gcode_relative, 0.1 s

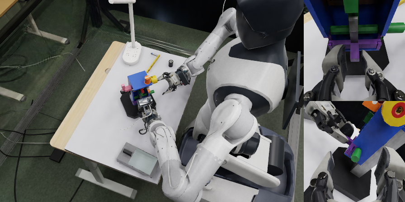R 348 -5 148, 50 87 6, 70 -44 56, 69. L 405 92 105, 67 -69 -26, -72 -69 -2, 22. Camera 110 743 1244, 19 -51 -84, -94 -35 0

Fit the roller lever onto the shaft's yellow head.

T1 G91 G1 X0.0 Y0.0 Z0.0 A0.0 B0.0 C0.0 S70.0
T2 G91 G1 X-0.1 Y0.1 Z-0.4 A0.0 B0.0 C0.0 S29.0
